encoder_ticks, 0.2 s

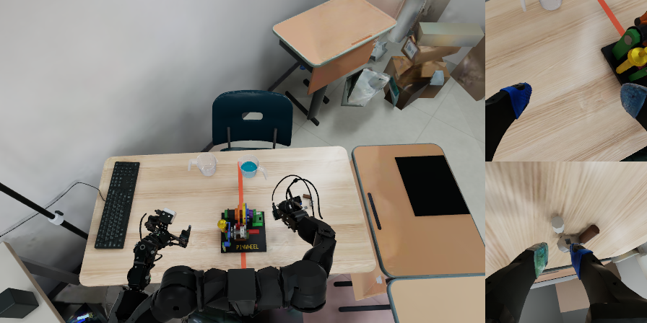R joints 46 27 -80 49 -10 40 -43, 360 -256 46, 33 -43 -84, 94 26 24, 22. L joints 32 -49 -19 113 -48 -20 37, 265 233 199, 67 -32 -67, -43 -90 -1, 91. Camera -87 -10 1242, 50 0 -87, -3 -100 -2
2569,2354,1133,2611,1937,2502,1555,22,2415,1494,1835,3338,1500,1825,2466,91

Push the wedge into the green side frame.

2574,2351,1132,2605,1940,2515,1568,23,2415,1494,1835,3338,1500,1824,2466,92
